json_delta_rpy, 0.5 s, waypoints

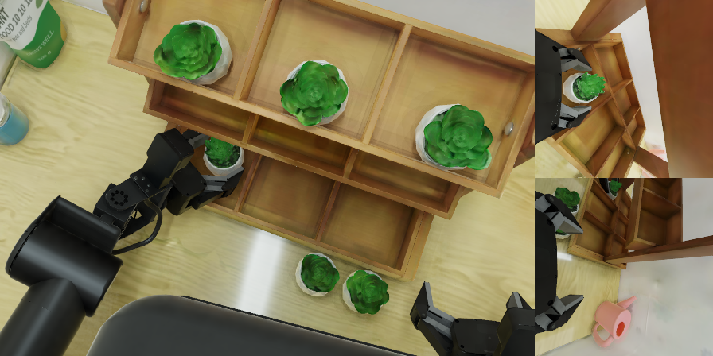R 256 -224 146, 79 14 -59, 15 -99 -3, 107. L 367 146 44, 70 -47 -54, -56 -83 0, 71. Camera 154 16 906, 22 6 -97, 26 -97 0

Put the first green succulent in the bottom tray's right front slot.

{"left": {"position": {"x": -11.6, "y": 7.7, "z": 11.7}, "rotation": {"roll": 0.1, "pitch": 0.1, "yaw": 0.0}, "grip": 0.71}}
